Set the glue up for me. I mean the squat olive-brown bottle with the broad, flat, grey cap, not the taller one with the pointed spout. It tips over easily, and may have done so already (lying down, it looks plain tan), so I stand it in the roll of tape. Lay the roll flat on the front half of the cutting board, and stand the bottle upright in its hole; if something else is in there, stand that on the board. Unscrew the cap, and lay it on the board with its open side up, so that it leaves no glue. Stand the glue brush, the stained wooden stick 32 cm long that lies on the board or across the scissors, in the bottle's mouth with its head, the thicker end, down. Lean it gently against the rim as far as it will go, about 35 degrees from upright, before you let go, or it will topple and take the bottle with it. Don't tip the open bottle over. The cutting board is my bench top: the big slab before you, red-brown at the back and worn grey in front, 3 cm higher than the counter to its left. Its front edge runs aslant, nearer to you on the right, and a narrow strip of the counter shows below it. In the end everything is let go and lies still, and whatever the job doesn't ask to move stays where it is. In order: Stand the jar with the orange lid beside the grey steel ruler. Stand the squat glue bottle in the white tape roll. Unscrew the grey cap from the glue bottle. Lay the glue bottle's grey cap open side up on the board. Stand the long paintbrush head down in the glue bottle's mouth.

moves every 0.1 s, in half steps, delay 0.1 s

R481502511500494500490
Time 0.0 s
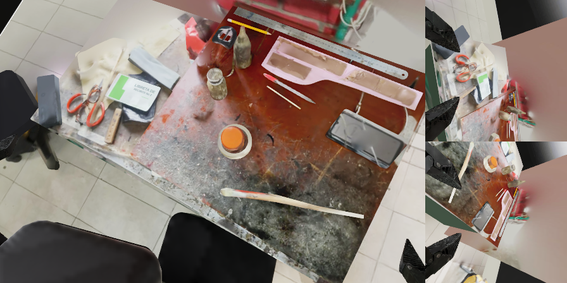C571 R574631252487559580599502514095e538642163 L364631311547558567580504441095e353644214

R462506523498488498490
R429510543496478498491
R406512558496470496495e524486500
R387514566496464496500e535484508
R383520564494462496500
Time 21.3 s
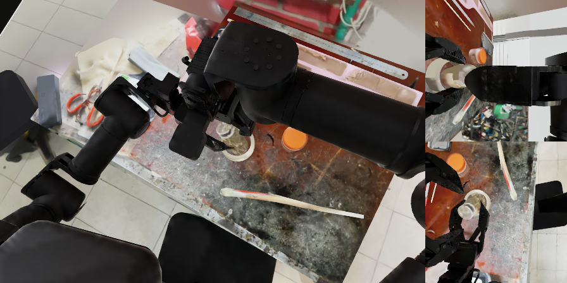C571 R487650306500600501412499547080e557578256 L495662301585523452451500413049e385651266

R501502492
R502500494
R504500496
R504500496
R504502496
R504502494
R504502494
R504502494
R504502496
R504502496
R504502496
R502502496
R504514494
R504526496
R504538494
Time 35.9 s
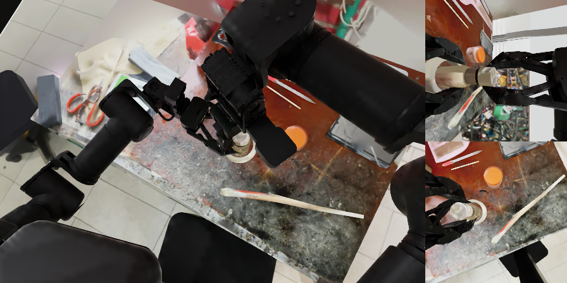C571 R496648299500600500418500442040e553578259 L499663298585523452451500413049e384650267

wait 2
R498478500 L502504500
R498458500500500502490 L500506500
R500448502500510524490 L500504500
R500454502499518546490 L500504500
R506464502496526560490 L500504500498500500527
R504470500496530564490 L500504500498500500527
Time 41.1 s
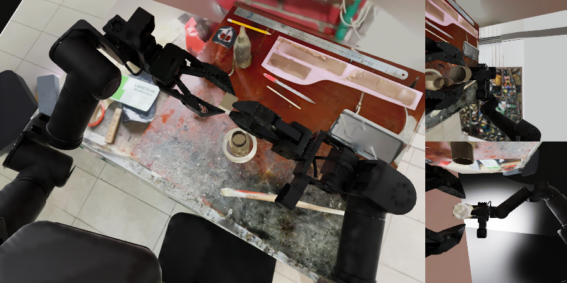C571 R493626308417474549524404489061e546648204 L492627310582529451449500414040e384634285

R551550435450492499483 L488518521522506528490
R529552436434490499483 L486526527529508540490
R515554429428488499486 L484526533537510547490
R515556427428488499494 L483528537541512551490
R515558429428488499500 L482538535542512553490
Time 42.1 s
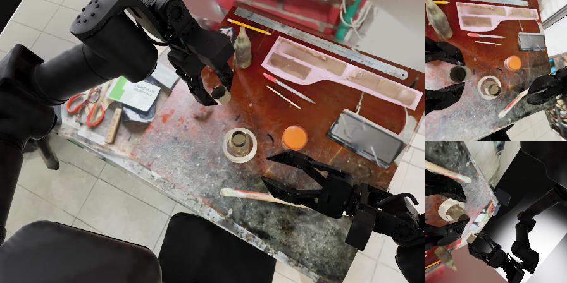C571 R508648278410523536523454586044e578603182 L485651325521597486433504426040e394603303

R519568433434490501500 L489594509527508540490e552468506
R518560439440490500500e505478508 L492582505518506529490e542476503
R513544457456494501500 L489560511511502515490
R508528470468496502500 L496548504504500504490
R503514488484498503500 L496534500
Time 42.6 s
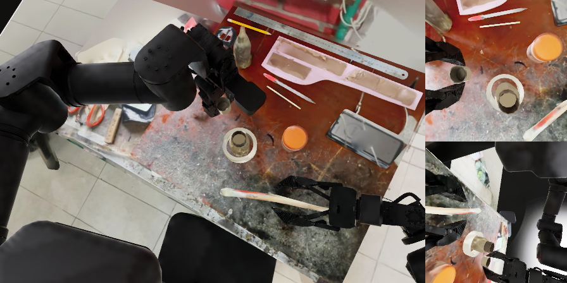C571 R512662264408535515516500599044e581594185 L483669327501600501429501430040e404599304

L496526498
R502496506e504490506 L498514498498500502522e502488502
Re505484510 L498506500498500502522e504480504
R504500502 L498498504502500502519
R502498504 L500498502502500500509
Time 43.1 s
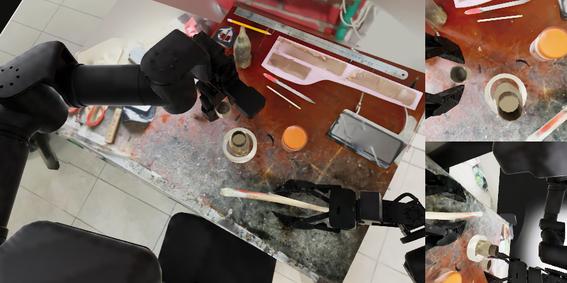C571 R512662264407534515516501599044e580595184 L483672327500600500429500430058e404599304

R502498504
R502498504
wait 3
R500516504 L500482500
R498534506502498500500 L500464500
R495536510 L486432503492498493500
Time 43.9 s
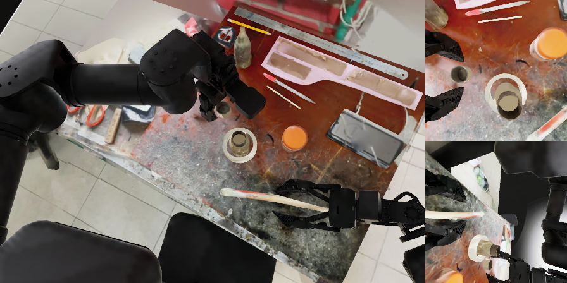C571 R512664264407535514515501599044e580598184 L483671326500600501429500430060e402598304

R495530514504500502500 L469414508487496485500
R497524510 L438410520478490470500
R499520508 L417416518469488460500
R500512504500500500460 L396430527461484455500e348514465
R500504502500500500460 L394440525459484453500e363520454
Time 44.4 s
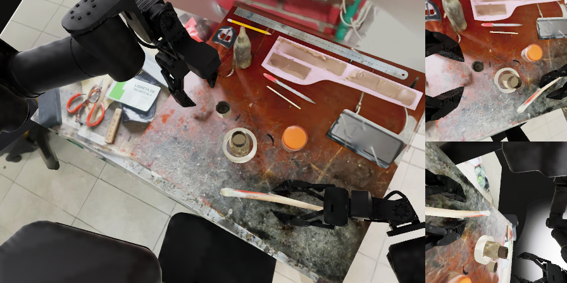C571 R511672265407534513514500599035e575611181 L468649328526594477433501426060e379596301

R500500502500500500465 L396458529463482455500
R500500502500500500483 L404474525467484460500
R500500500502500500483 L427488519474488470500
R500500500502500500483 L445492514479492479500
L474496506489496489500
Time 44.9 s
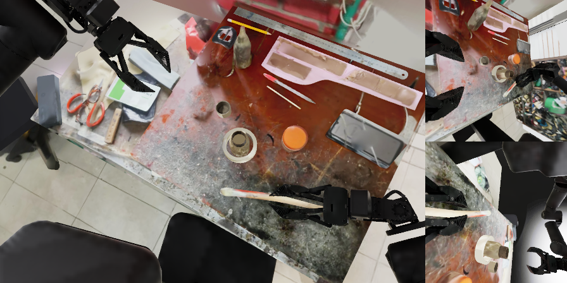C571 R511672265407534513514500599018e575612182 L449642332555574461441501419060e359601293

L488502503
hold
hold
hold
R500480504
R502460506
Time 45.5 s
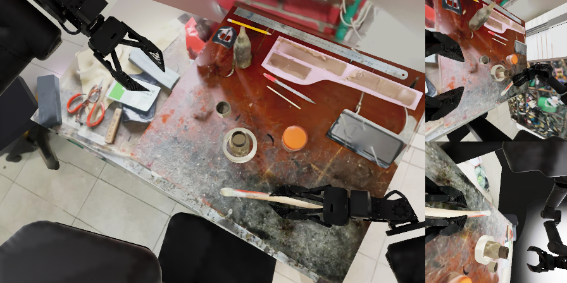C571 R511671265407534514515500599018e576609183 L447641333558571459442500418060e358602291

R506420523505490484490
R511392537510480471490
R510360557521470455490
R506358565526464450490
R501398550522476467490e497538538
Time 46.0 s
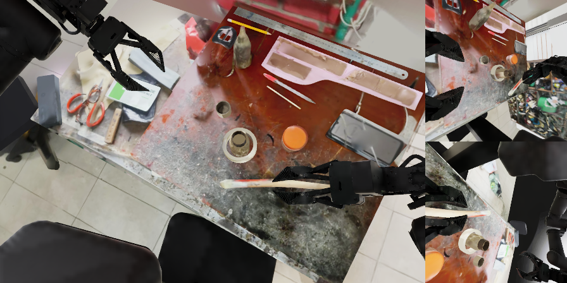C571 R513650272415553502499493600018e580598189 L447641333558571459442500418060e357602291

R488396559524476470490
R490390561523468455490
R479380575531466454490
R477390573531466454490e481488657
R472412560527468460490
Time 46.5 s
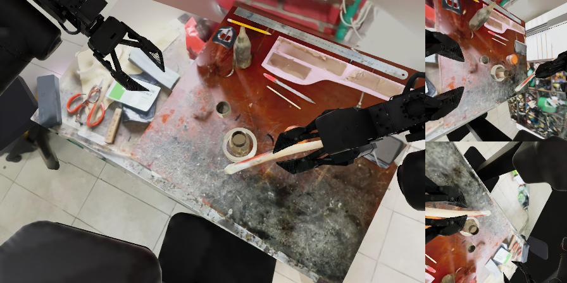C571 R513630284438578495472484594018e578606209 L447641333558571459442500418060e357602291

R479436549520476467490
R475452546518474465490e484430587
R473456548521470457490e484392581
R470458550526466448490
R466462550528464446490
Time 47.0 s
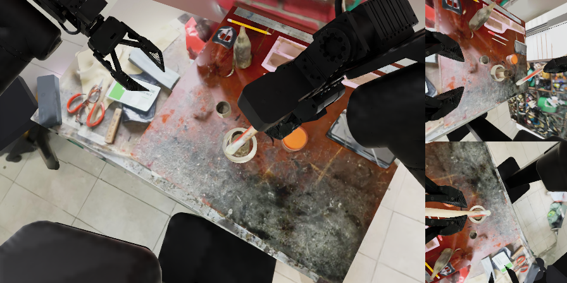C571 R507618296470595498443483580018e573593234 L447641333558571459442500418060e357602291

R461476539524464448490
R463484536521468451490e450404555
R472492524517474463490
R481496515512482473490
R490498505505492486490
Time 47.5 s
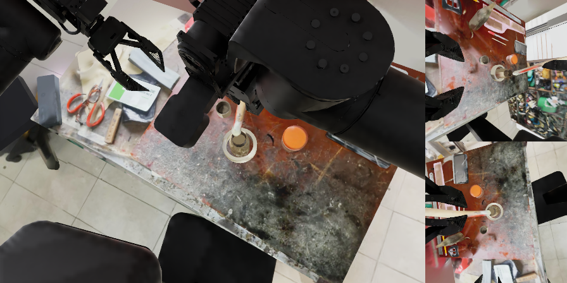C571 R499615305506599512420498560018e563573249 L447641333558571459442500418060e357602291

R494498500502496494490e494478500
Re500484494
R504496500
R504498500
hold
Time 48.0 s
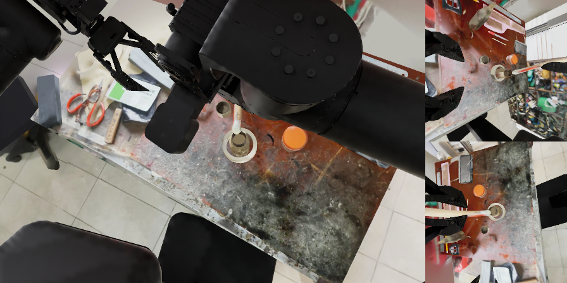C571 R498615305510598515418500558018e562569250 L447641333558571459442500418060e357602291

hold
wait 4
R498512494502500498490
R497526490504500496490
R497532490
R499534492e505480486
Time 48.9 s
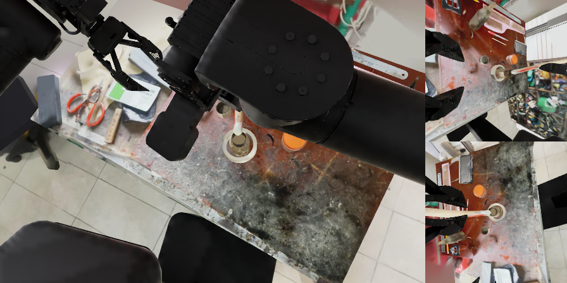C571 R498618304512598517418500558018e562569249 L447641333558571459442500418060e357602291

R500532496498502502490e505472486
R504524498498502500490
R504524502494500504490
R504528504491500507490
R509528513481502515490e502496496
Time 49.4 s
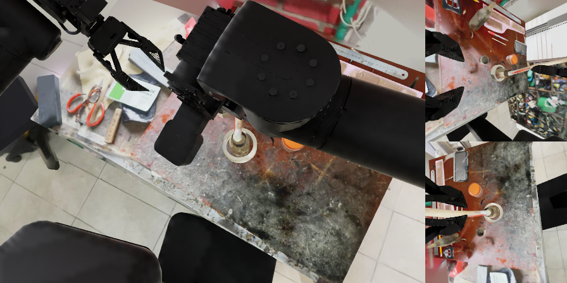C571 R498625304509599513418500558018e563568248 L447641333558571459442500418060e357602291

R513524517475502518490e496496502
R520514525477504516490
R512516523477502516490
R509520517479500515490
R507518515483500513490e485502517
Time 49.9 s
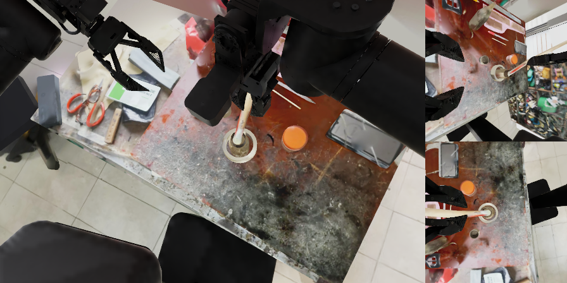C571 R501630308494600492419500558018e562570250 L447641333558571459442500418060e357602291

R505516512483500511490e485494515
R509512515485502507490
R503506508492500505490
R498506502
R496504500500500500525
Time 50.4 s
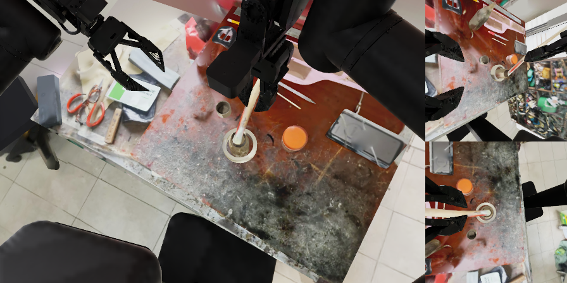C571 R503632310488598483419500558018e559570252 L447641333558571459442500418060e357602291

R496502500500500500525
R498500500500500500521e496484500
R498500500500500500509e496484500
hold
hold
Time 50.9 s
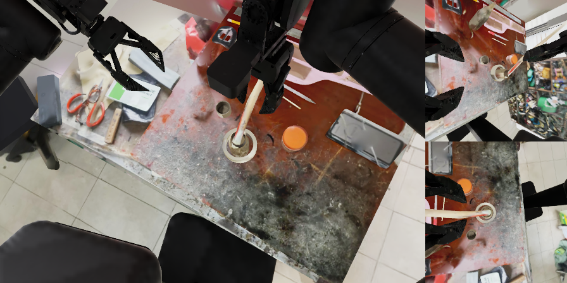C571 R503632310487598483419500558041e559569252 L447641333558571459442500418060e357602291

hold
hold
hold
R495478492
R489456485
R483424479
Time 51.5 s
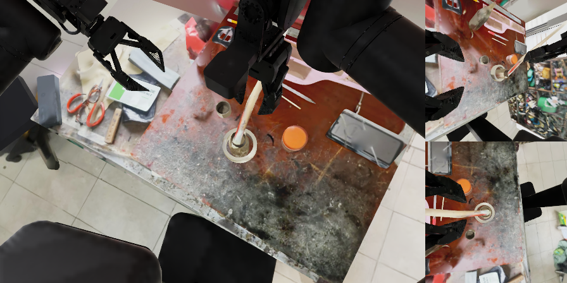C571 R501629308487598482419500558041e559566251 L447641333558571459442500418060e357602291

R482408475
R483414479
R489432485e491450483
R495464492e493464489
R502486500
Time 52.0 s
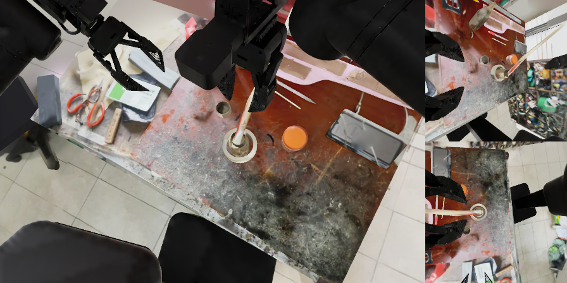C571 R497612303487598482419500558041e558559249 L447641333558571459442500418060e357602291

hold
hold
hold
hold
hold
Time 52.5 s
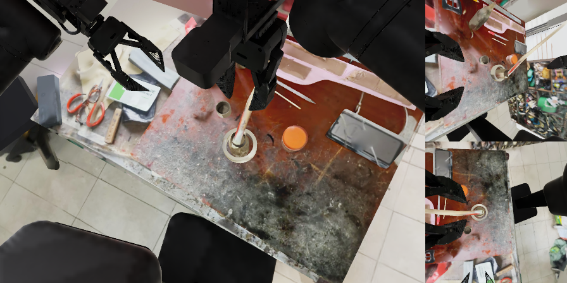C571 R497611303487598483419500558041e558557248 L447641333558571459442500418060e357602291

hold
hold
hold
hold
hold
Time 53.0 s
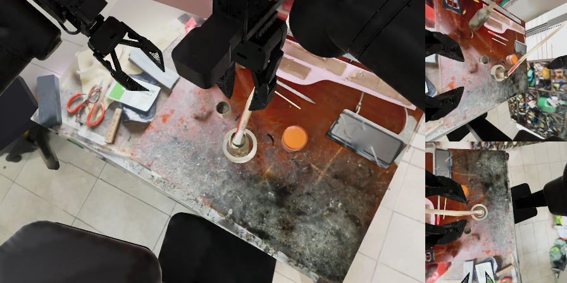C571 R497611303487598483419500558041e558557248 L447641333558571459442500418060e357602291

hold
hold
hold
hold
hold
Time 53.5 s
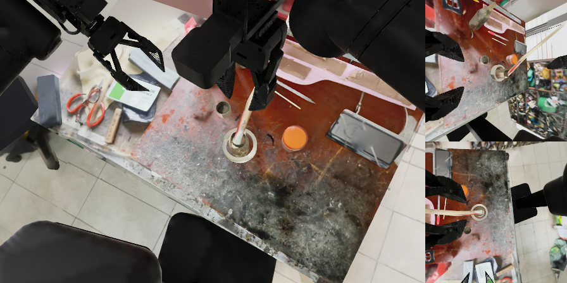C571 R497611303487598483419500558041e558557248 L447641333558571459442500418060e357602291

done
